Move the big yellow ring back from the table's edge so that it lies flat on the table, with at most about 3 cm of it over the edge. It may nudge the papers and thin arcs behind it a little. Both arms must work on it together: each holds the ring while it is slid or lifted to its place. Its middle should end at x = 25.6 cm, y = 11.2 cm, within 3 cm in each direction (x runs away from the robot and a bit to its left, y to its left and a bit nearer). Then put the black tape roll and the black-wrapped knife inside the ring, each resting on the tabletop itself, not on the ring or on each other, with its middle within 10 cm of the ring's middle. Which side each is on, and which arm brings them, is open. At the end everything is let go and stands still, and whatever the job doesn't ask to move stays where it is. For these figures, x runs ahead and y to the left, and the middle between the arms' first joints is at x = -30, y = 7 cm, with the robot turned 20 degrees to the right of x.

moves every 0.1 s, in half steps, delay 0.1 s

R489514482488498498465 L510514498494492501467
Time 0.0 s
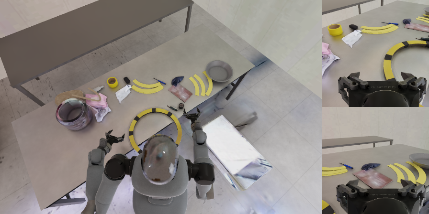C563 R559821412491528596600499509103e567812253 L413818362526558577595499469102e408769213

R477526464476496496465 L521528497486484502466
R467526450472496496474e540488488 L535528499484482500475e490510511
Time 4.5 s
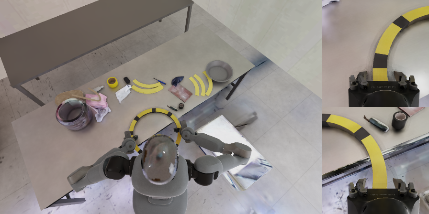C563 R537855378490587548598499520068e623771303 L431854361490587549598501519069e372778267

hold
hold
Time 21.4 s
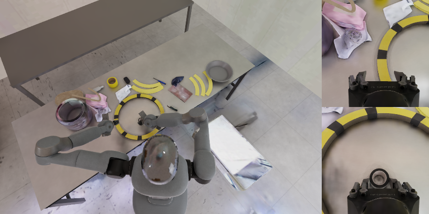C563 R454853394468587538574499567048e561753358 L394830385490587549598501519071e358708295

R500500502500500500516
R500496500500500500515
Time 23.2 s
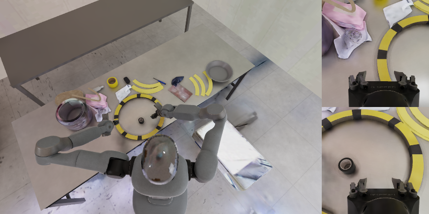C563 R484842406462587532564500577063e586734355 L394830385490587549598501519071e358708295

R551502524
R551504522500498498500
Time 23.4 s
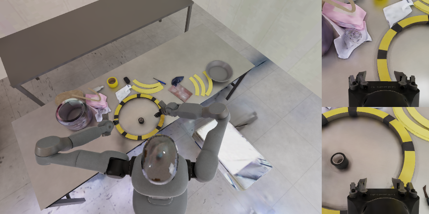C563 R491842409461587532563500578063e588730355 L394830385490587549598501519071e358708295

R555504523500494500500
R577506536500494498500e520470489
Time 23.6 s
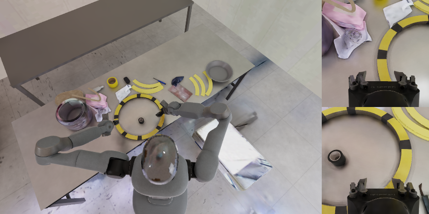C563 R494843410460587530561500579063e590729354 L394830385490587549598501519071e358708295

R551504524e505470497
R551504524502496498500
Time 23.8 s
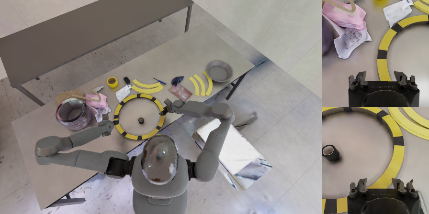C563 R501843413460587530559500580063e592727353 L394830385490587549598501519071e358708295

R555506521500492500500
R578508532500494498500
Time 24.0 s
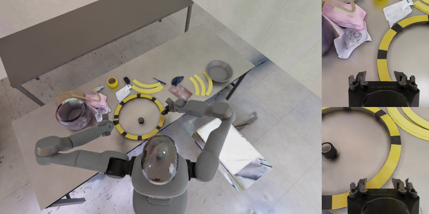C563 R505844414459587529557500582063e593725352 L394830385490587549598501519071e358708295

R551502526
R545502521500498498500
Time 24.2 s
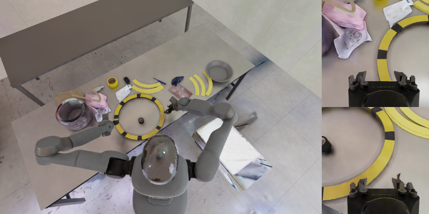C563 R512844417459587528556499583063e595724351 L394830385490587549598501519071e358708295

R544502517500494500500
R555504525
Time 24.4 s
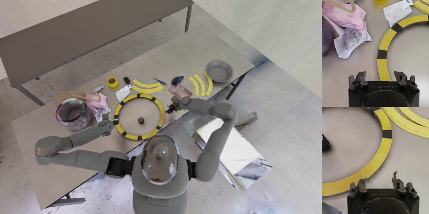C563 R515844419458587527554500584063e596724351 L394830385490587549598501519071e358708295

R547504521500498498500
R534502513500496500500
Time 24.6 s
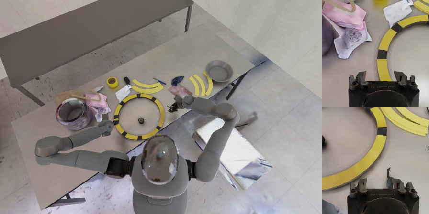C563 R520845421458587527553499585063e597724350 L394830385490587549598501519071e358708295

R528500514
R524502512
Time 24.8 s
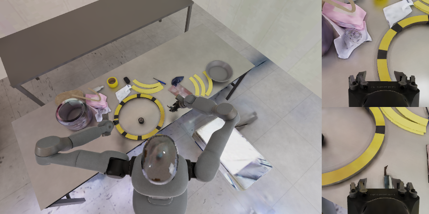C563 R523845422457587526552500586063e597724350 L394830385490587549598501519071e358708295

R519502509
R517502505
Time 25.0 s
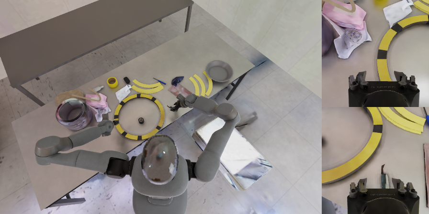C563 R525845423457587526552499586063e598724349 L394830385490587549598501519071e358708295

R517502505
R517502505
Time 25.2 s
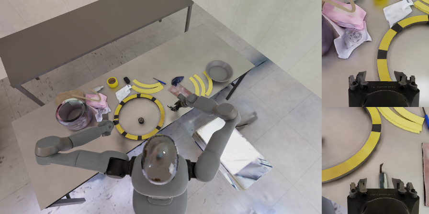C563 R526845424457587526552499586063e598724349 L394830385490587549598501519071e358708295

R517502507
R512502504
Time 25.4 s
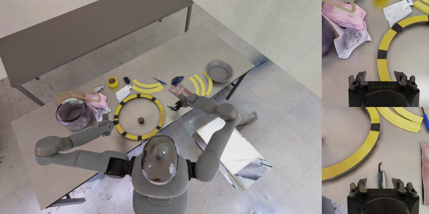C563 R528845424457587526552499586063e598724349 L394830385490587549598501519071e358708295

R506502501
hold
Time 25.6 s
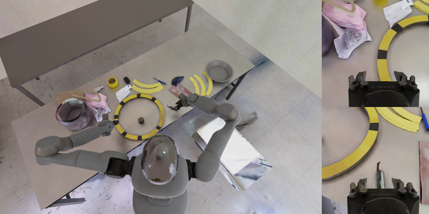C563 R528845425458587527552499585063e599724349 L394830385490587549598501519071e358708295

hold
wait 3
R500516502500498500488
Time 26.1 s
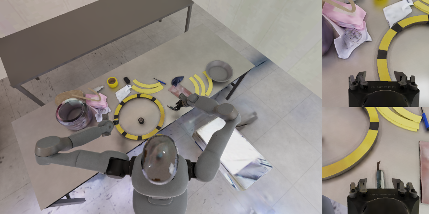C563 R529845424458587526552499585063e599724349 L394830385490587549598501519071e358708295

R501530504500496500488
R502536502500496498491
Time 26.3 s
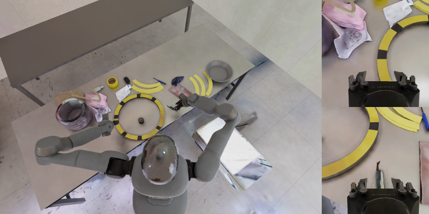C563 R529847425457586526551499586057e598725349 L394830385490587549598501519071e358708295

R502522500
R500514502
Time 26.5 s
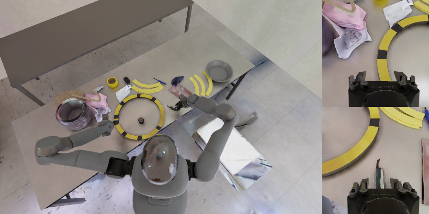C563 R529850425457587526550499587052e597727350 L394830385490587549598501519071e358708295

R501516504
R500518502500498500500
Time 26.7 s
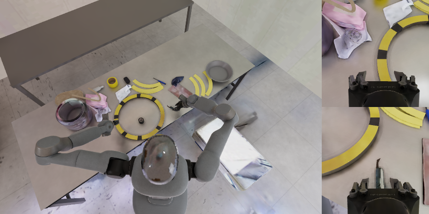C563 R529851425457587526550499587052e597728350 L394830385490587549598501519071e358708295

R500518500
R500516502
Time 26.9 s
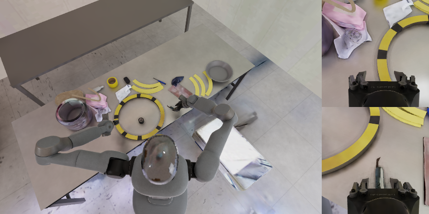C563 R529853425457587526549499587052e596729351 L394830385490587549598501519071e358708295

R500518502
R500514502
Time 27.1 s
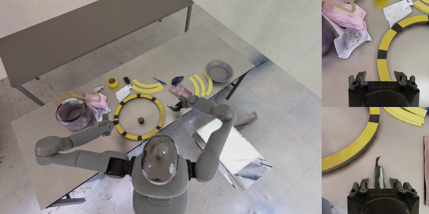C563 R529854426457587526549499587052e595730351 L394830385490587549598501519071e358708295

R500508500
hold
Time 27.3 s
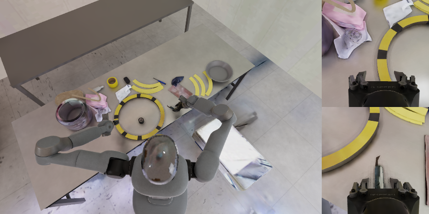C563 R529855426457587525549499587052e595731351 L394830385490587549598501519071e358708295

hold
hold
R498500500500498500460
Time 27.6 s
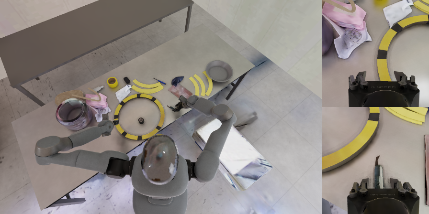C563 R530856426457587525549499587052e595731351 L394830385490587549598501519071e358708295

R498500500500498500460
R500500500500500500460
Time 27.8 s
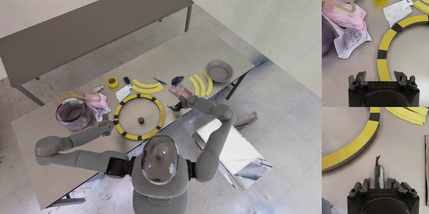C563 R529856426457587525549499587033e595731351 L394830385490587549598501519071e358708295

R500500500498500500477
R500500500498500500478
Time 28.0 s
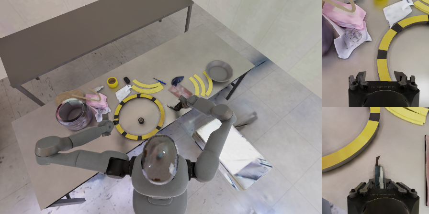C563 R529856426457587525549499587023e595731351 L394830385490587549598501519071e358708295

R500500500500500500478
hold
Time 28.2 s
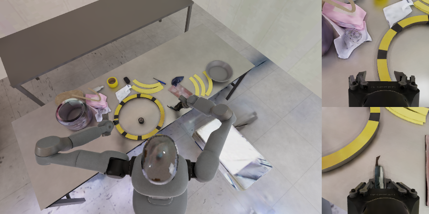C563 R529855426457587525549499587023e595731351 L394830385490587549598501519071e358708295

R498476498
R496452497
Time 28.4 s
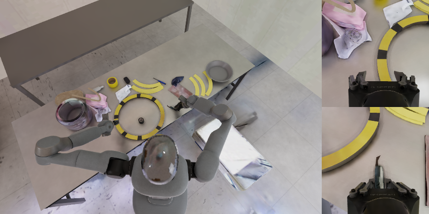C563 R529855426457587525549499587023e595730351 L394830385490587549598501519071e358708295

R462434494
R427432487
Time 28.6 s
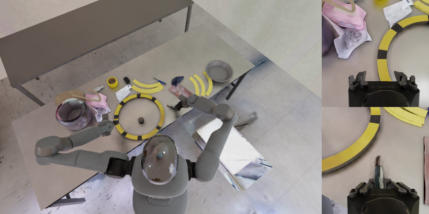C563 R529851425458587525549499587023e596727351 L394830385490587549598501519071e358708295

R406458477
R412482478e482508511
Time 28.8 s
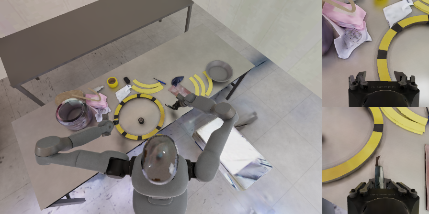C563 R522845424458587525549499587023e595724351 L394830385490587549598501519071e358708295

R422496478e480516511
R446498485
